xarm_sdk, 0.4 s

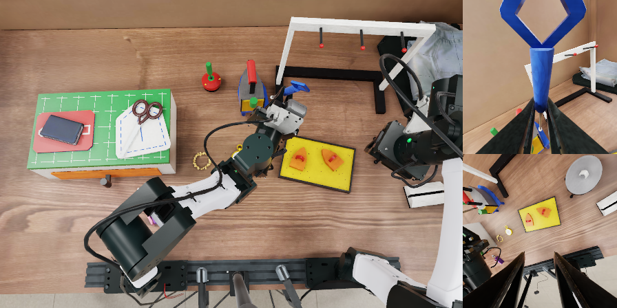R 231 -264 269, 24 17 -96, -51 -82 -27, 42. L 383 -91 252, 91 -41 7, -37 -88 -30, 16. Camera 25 35 903, 32 0 -95, -2 -100 0
right.set_servo_cartesian([230.7, -263.9, 269.2, -164.2, -6.3, -33.9])
right.set_gripper_position(376)
left.set_servo_cartesian([382.8, -90.6, 251.9, -77.1, -72.4, -126.4])
left.set_gripper_position(140)

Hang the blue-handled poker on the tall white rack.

right.set_servo_cartesian([206.5, -326.1, 251.1, -174.0, -13.7, -33.9])
right.set_gripper_position(377)
left.set_servo_cartesian([401.5, -118.1, 230.6, -99.4, -79.8, -97.0])
left.set_gripper_position(0)
